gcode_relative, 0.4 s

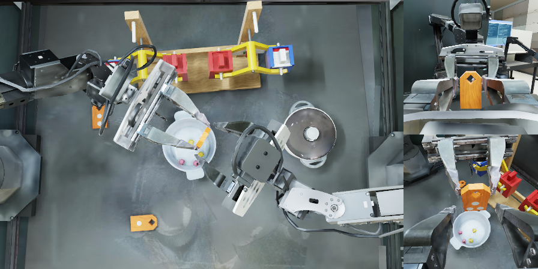R 54 -14 253, 46 78 -43, 86 -51 -1, 53. L 66 5 278, -48 -87 9, -87 48 1, 33. Camera -2 -9 857, 12 1 -99, 1 -100 -1

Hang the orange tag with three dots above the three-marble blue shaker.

T1 G91 G1 X-8.4 Y-15.2 Z8.3 A0.0 B0.0 C0.0 S54.2
T2 G91 G1 X0.0 Y0.0 Z0.0 A0.1 B0.1 C0.0 S0.0
